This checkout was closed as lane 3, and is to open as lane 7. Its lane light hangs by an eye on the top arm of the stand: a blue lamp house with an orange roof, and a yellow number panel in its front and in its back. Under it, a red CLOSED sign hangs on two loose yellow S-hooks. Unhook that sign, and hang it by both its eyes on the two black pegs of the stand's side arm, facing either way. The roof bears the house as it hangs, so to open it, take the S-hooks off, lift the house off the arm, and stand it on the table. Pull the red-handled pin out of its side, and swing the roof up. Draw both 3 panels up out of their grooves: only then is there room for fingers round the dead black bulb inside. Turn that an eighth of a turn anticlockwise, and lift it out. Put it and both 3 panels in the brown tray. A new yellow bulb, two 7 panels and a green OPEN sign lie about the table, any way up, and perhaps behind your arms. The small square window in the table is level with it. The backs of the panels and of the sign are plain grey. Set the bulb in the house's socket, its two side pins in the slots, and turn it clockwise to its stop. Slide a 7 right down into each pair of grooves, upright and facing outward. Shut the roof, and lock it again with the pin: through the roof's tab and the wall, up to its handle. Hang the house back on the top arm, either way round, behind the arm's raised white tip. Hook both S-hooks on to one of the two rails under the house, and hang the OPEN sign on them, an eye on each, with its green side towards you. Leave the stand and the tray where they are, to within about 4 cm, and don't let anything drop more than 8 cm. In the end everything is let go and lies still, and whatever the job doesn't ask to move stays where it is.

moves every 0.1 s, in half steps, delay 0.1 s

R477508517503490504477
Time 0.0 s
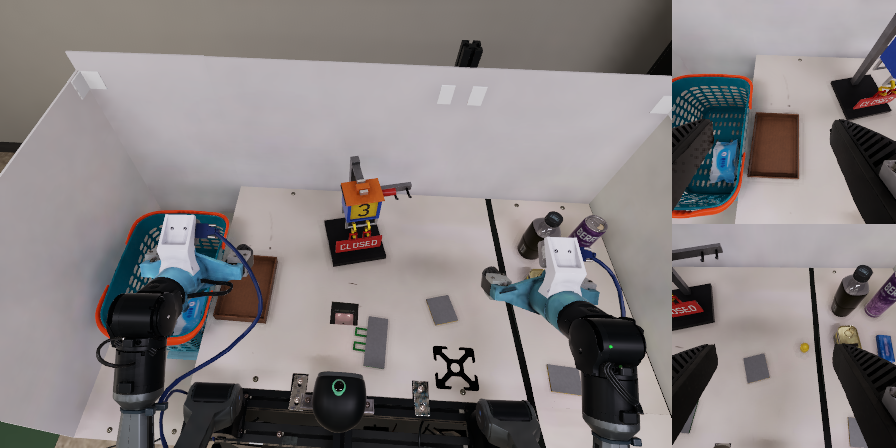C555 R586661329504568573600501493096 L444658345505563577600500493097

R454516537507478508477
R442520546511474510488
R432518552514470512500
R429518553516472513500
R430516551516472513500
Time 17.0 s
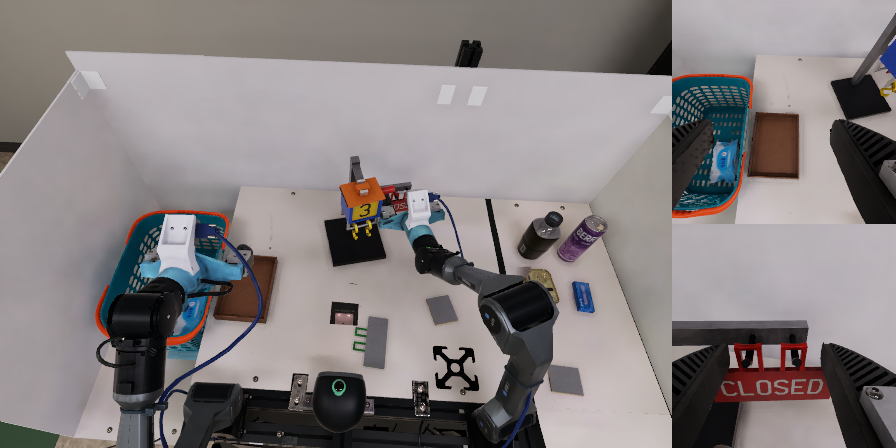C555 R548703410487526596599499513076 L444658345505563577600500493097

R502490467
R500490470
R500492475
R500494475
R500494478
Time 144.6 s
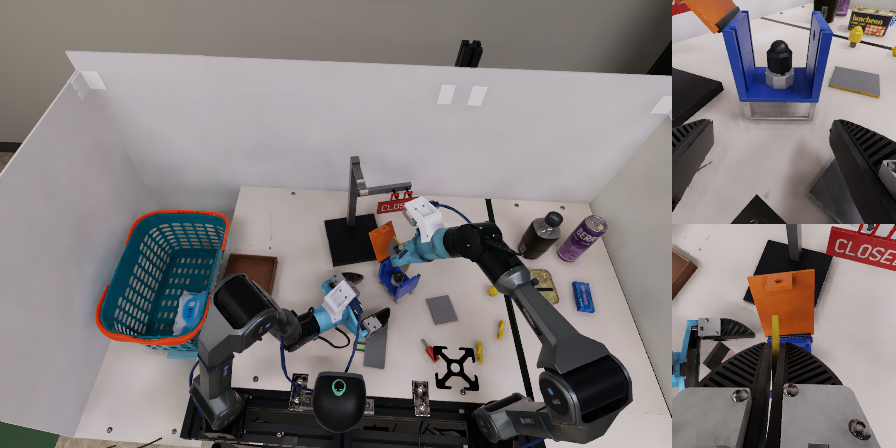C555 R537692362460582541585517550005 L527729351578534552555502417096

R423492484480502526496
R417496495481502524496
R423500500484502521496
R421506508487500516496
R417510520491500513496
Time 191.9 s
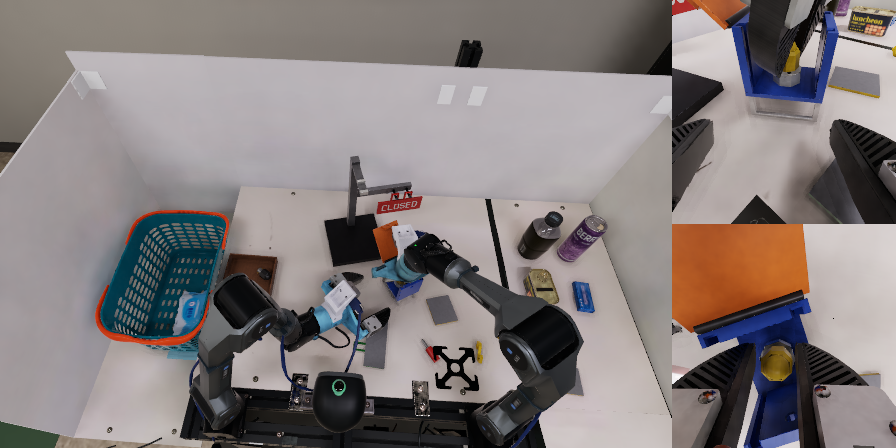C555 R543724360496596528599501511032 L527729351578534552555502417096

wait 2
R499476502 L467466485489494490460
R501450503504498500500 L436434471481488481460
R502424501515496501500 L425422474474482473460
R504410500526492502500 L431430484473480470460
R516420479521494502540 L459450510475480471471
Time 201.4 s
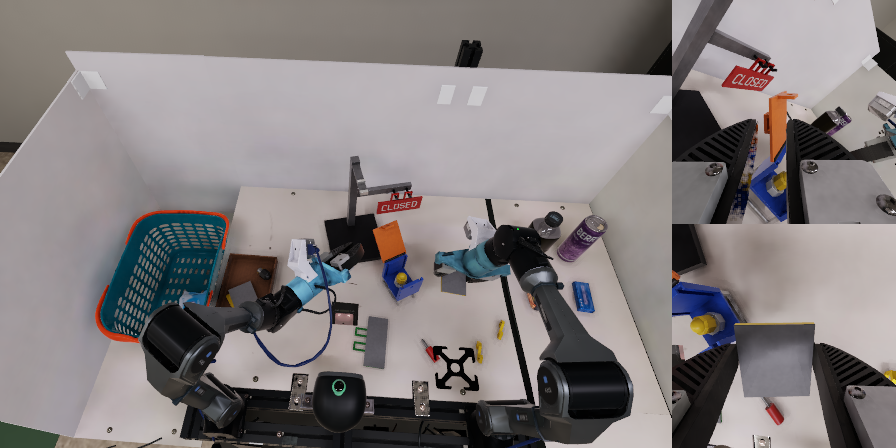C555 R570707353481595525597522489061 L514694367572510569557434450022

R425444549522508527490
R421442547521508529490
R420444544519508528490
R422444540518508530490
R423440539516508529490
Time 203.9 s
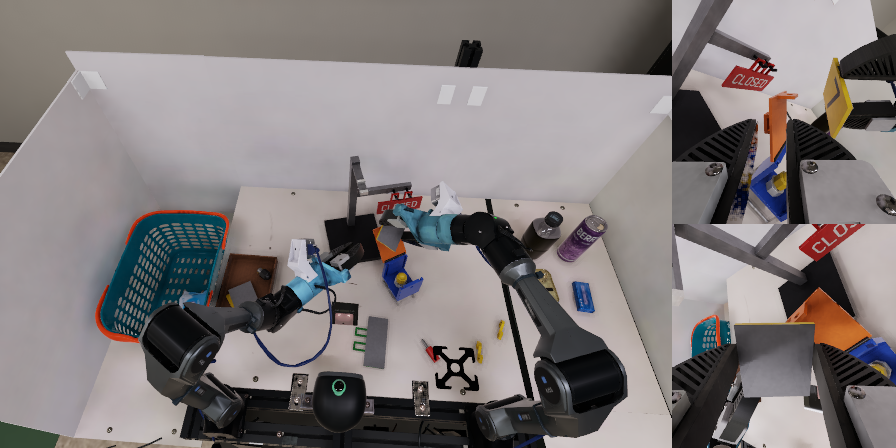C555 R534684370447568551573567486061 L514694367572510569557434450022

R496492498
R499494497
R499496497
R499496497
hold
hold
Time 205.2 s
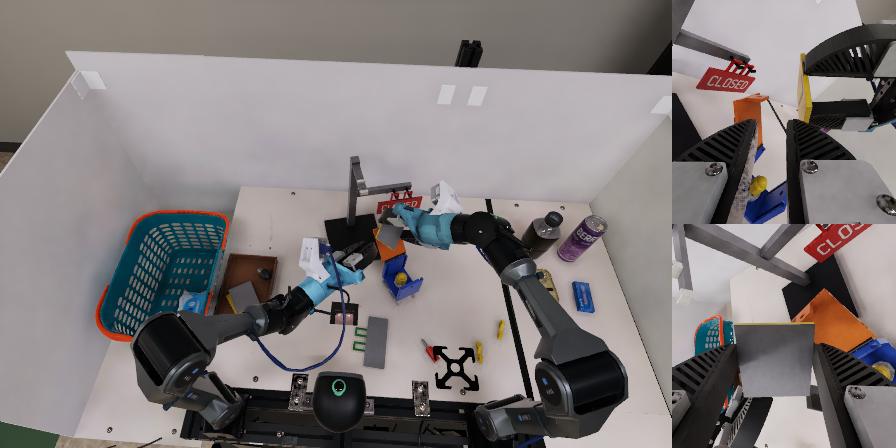C555 R533683370447567551572568486061 L522686362573509568556435449022

L518486491
L503504499
L500506500
hold
hold
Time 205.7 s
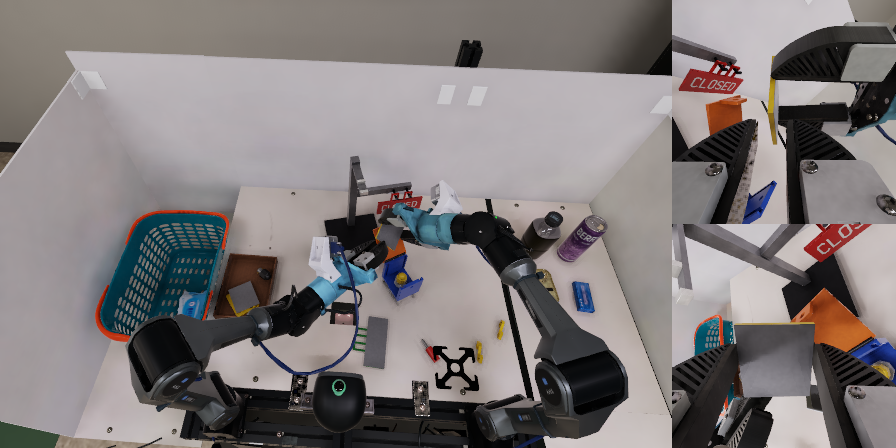C555 R533683370447567551572568486061 L526682361572510569557435450022

hold
L509506505
L516510508
L522510514
L521508516501500498500
L518504516
L517502516
L511502513
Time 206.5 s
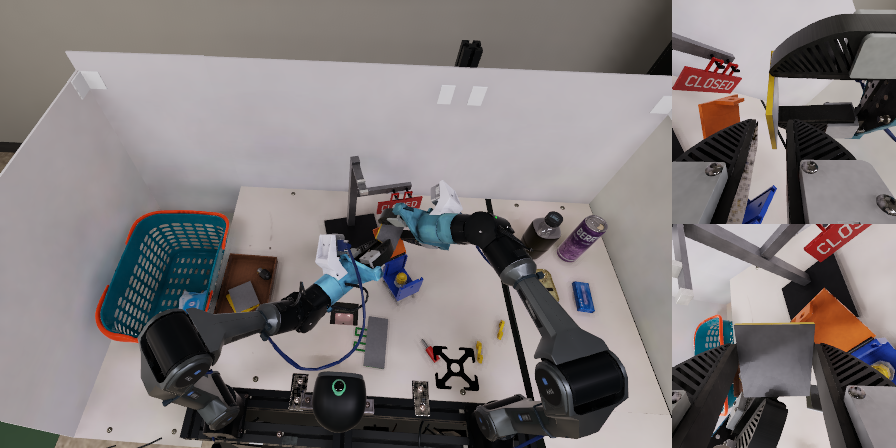C555 R533683370447567551572568486061 L530684363572510569557435450022

L510502512
L510502515
L512502515
L508502511
L505502507
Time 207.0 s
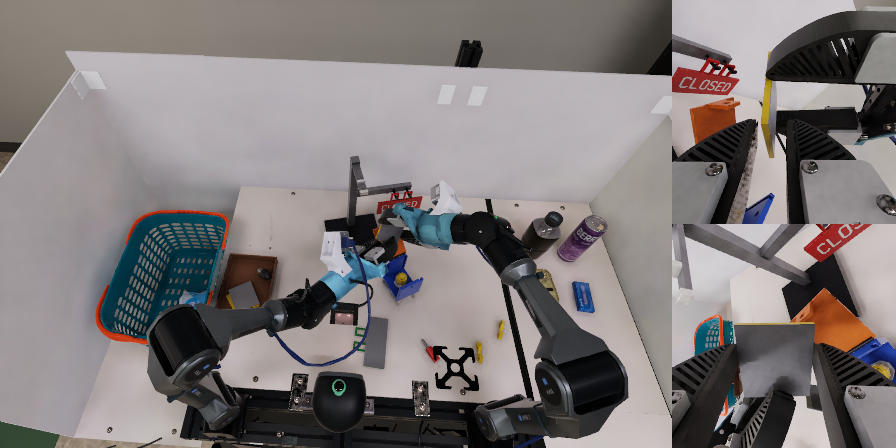C555 R533683370447567551572568486061 L532684365572510569556434450022

L502502505500500500478
L501504507500500500478
L499506506500500500491
L501504503
L501504503
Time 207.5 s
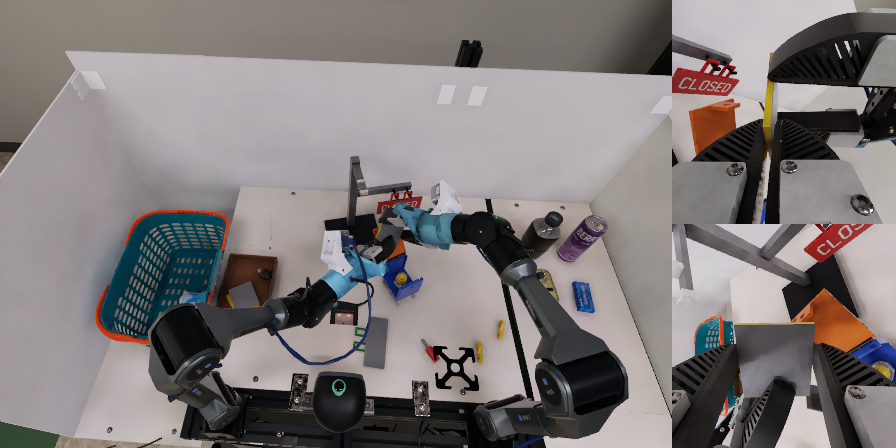C555 R533683370447567551573568487061 L532684365572510569556434450005

L501504503
hold
hold
hold
hold
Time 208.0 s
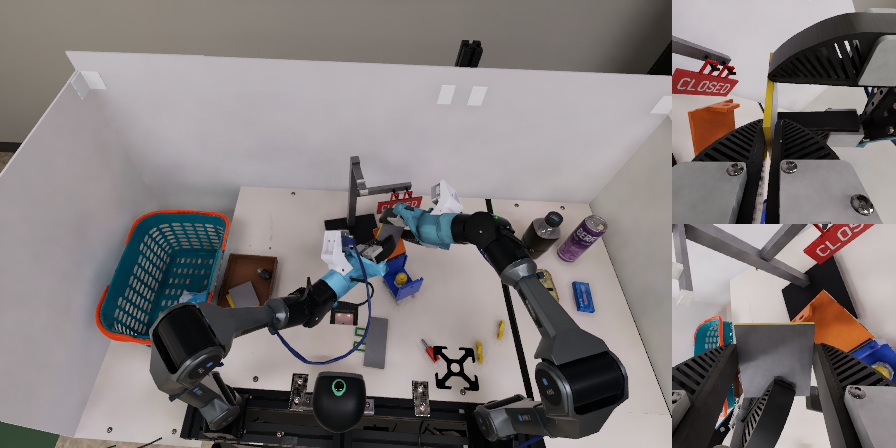C555 R533683371447567552573567487061 L532684365572509569556434450005

R498502499500500500517
R498502499500498500517
R498502499500500500514
hold
R504502502 L498494499
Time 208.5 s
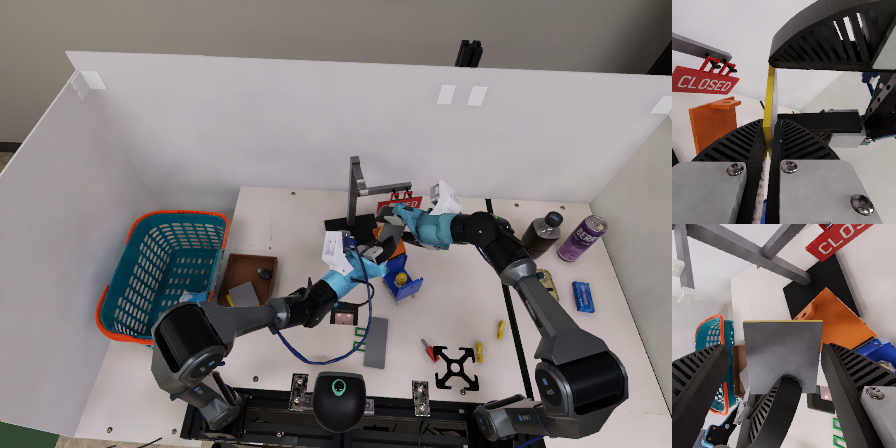C555 R533683370446567551572568487076 L533685365572510568556435450005

R504502502 L498494499
R504502502 L498494499
R504502502 L497494501
R504502502 L497494501
R503500504 L497494501
R503498504 L500494500
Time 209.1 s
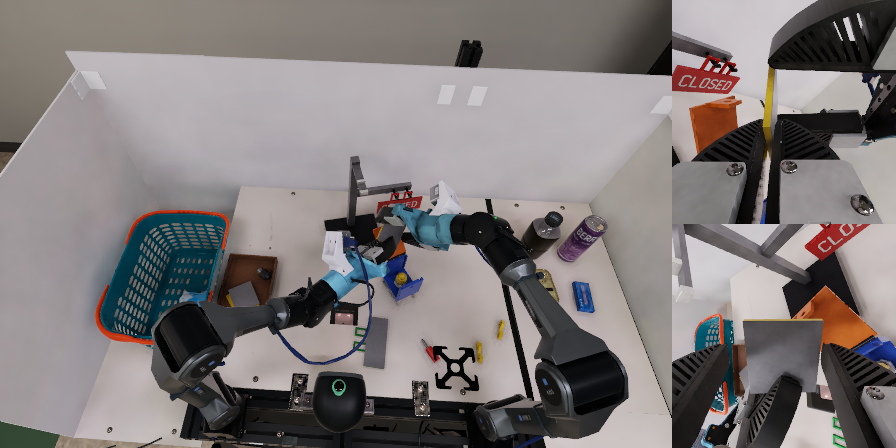C555 R533683370446567551572568487076 L533685365572510568557435450005

R503498504 L500496500
hold
hold
R516480486
R531460467501498498500
R539448455
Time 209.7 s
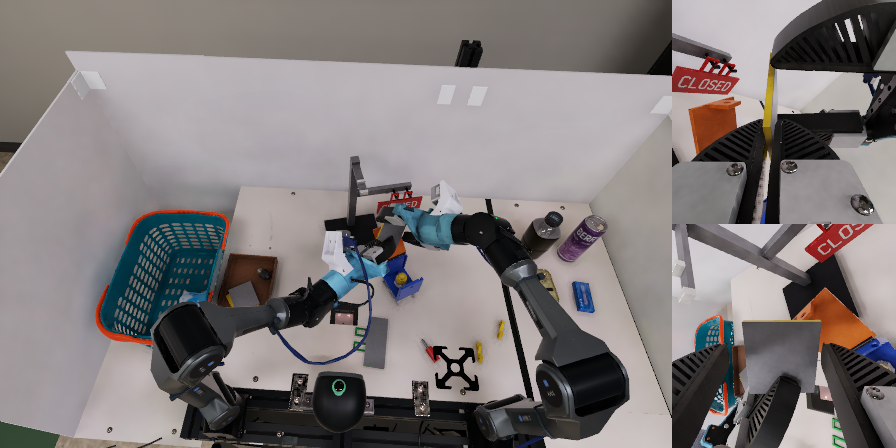C555 R534681369447567552573568487076 L533685365572510568556435450005

R532454451506486492460 L498500499503500506496
R520464454514476487460 L498502499506500514496
R507474456521468482460 L498506495510502528496
R497480458524464481477 L497510492514506539496
R493484458524462481490 L499514486517510545496
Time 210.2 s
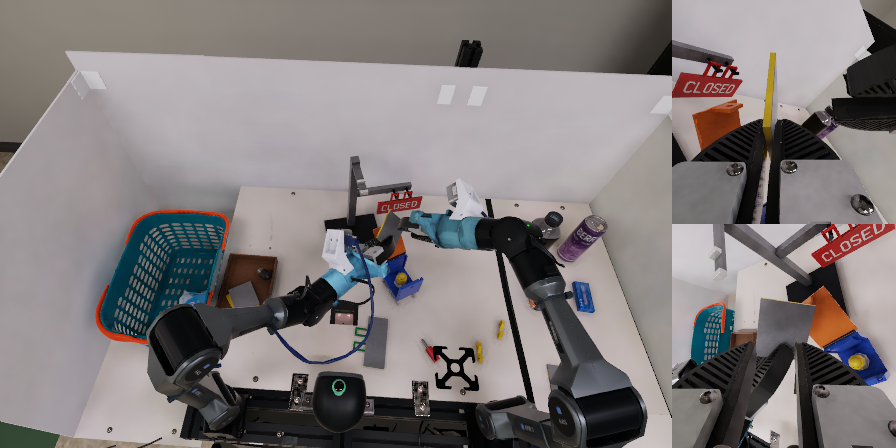C555 R539672361446566552578562503027 L532685365572514568562442447005

R493488458524462481500 L498516483516512547496
R493488458525462479500 L495514479518514548496
R492488460526464480500 L494514477518516548496
R490490459526464480500 L492512473517518545496
R491490457525462482500 L493512471517520545496
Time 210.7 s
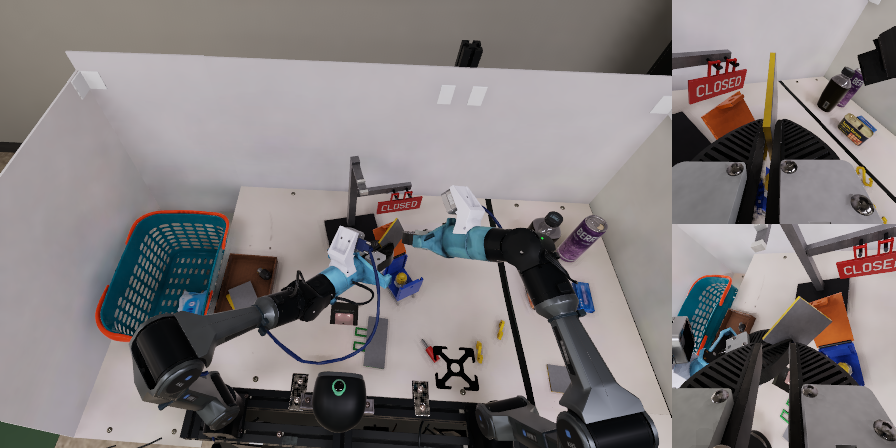C555 R539669354442564551582547534021 L531686361572528564570471435005

R489490456525462482500 L490512468518522543496
R488490455525462482500 L489510465518524543496
R488494455528464481500 L488510462519526542496
R484500453528464481500 L489508460519528542496
R479506450528462481500 L488508455519530542496
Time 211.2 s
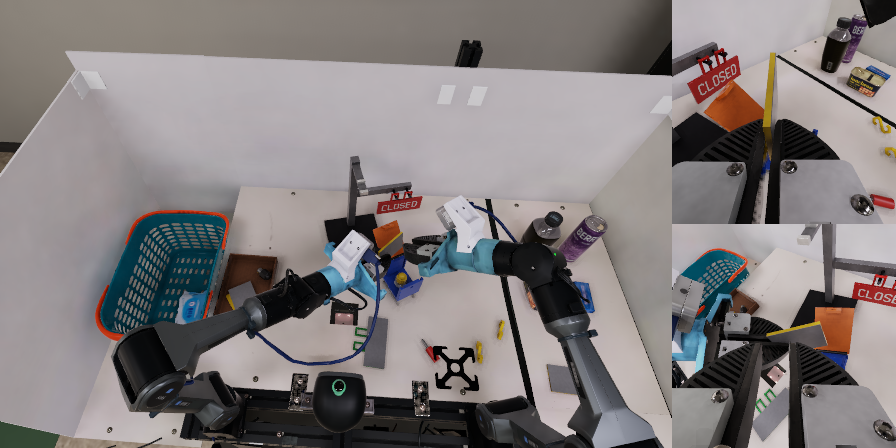C555 R538666347439561550575525561021 L529688355571542557563498422005

R474508450527462483500 L487506452518534539496
R474510450529464484500 L486506450517536536496
R476508451529464484500 L487504448515538535496
R476514451532466483500 L484504449515536533496
R474520450532466483500 L480504449515536533496
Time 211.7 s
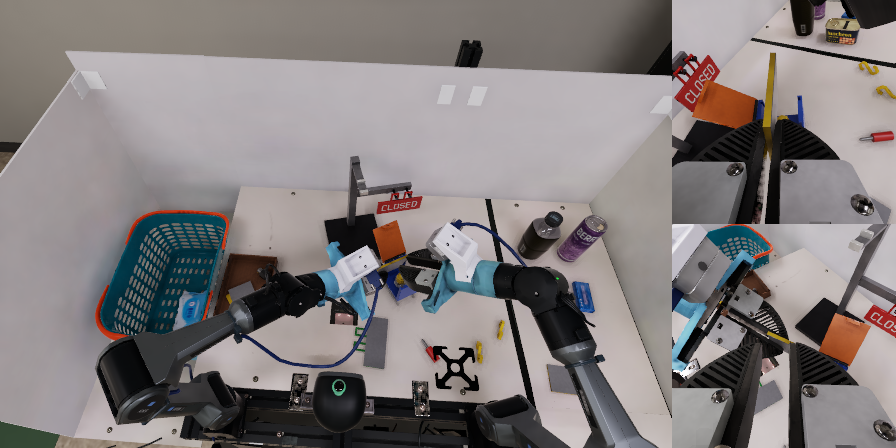C555 R535668338435560547559501581021 L526688344572553545539523411005

R474526450533466485500 L478504448515536531496
R480530453533466484500 L477502445516538529496
R483528455531468485500 L476502447516536526496
R485524460527472487500 L478502452513534523496
R486520466523478490500 L481504458509528518496
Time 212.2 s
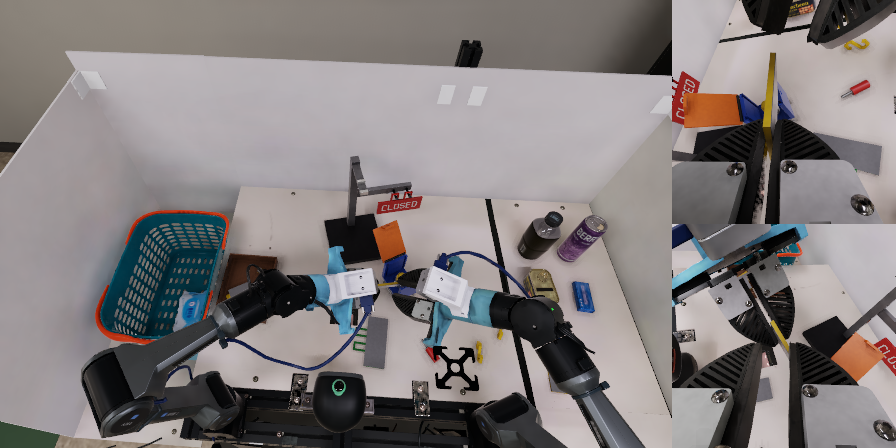C555 R531673328431557544537476590021 L521687334571562534509540409005

R491512479514486494500 L489504474504518514496
R494510486512490495500 L492504477502514510496
R495512488509490496500 L491502479503512508496
R496514486509490496500 L491504479503512508496
R494512486509490496500 L491504479503512508496
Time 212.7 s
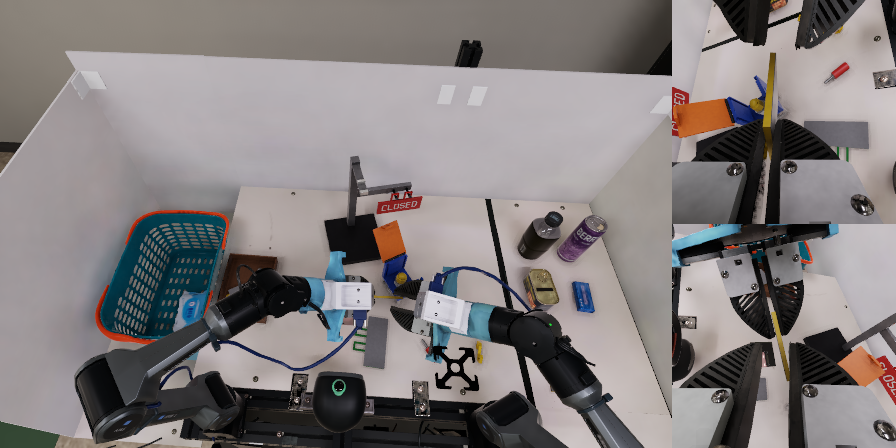C555 R529676324429556543527464589021 L518686329570566528493544410005

R492510485509490496500 L491504479503512508496
R492510485509490496500 L491502479503514508496
R495510488508492497500 L493502483501512507496
R497508492504494497500 L496504486500508504496
R497504496 L498504490
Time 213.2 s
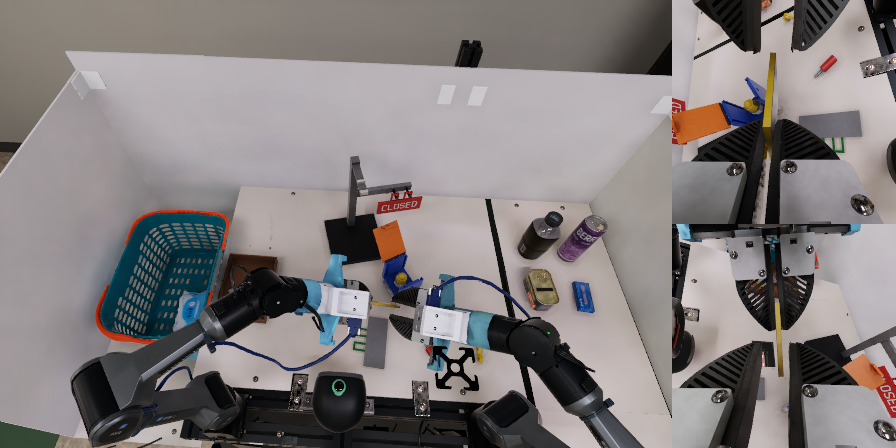C555 R529678321428555543520458588021 L517686326569568524484547413005

R497502496 L499504493
R497502496 L500506496
R497502496 L500508496
R497502496 L500508496
R497502496 L499506497
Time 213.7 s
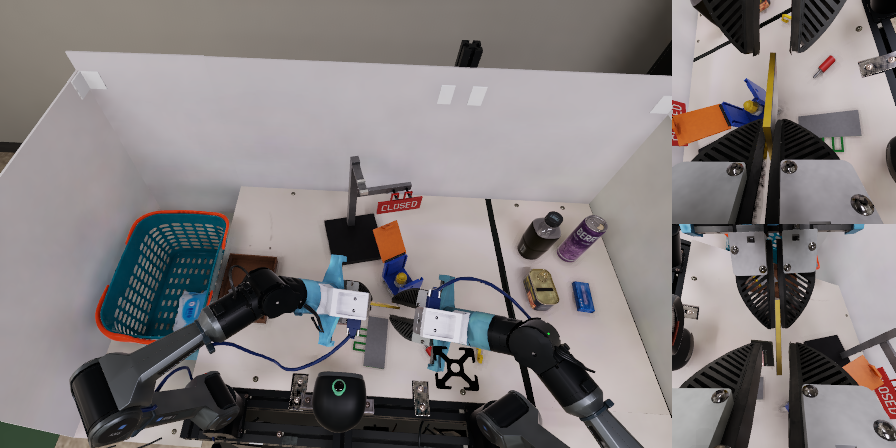C555 R529678321428555543519457588021 L516686326569568524483547413005

L499506497
L499506497
L500504500
L500504500
hold
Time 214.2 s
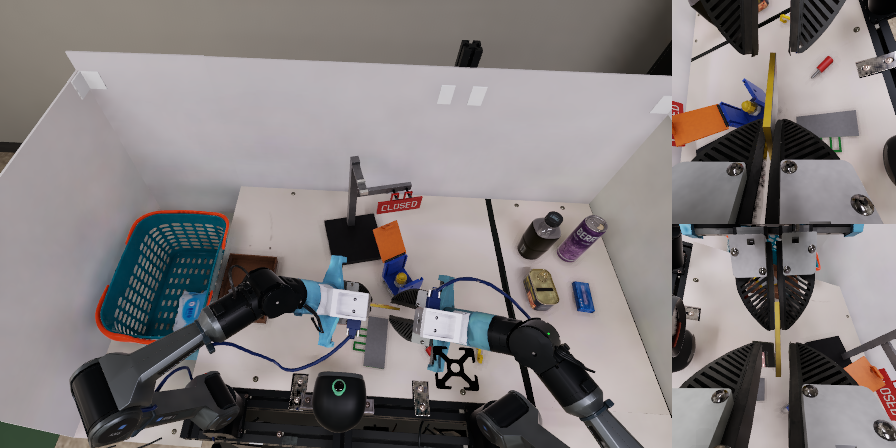C555 R528678321428555542519457588021 L516686325569569523483546413005

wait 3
R489504508
R479508514502502496500
R481506515
R484508521503506499500
R486508522
